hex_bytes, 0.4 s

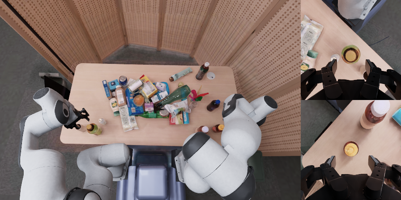R 511 959 205, -11 99 -9, -66 0 75, 66. L -408 899 196, 16 97 -18, -74 0 -67, 57. Camera 1154, 0 93 36, 100 0 0

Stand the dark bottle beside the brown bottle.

done
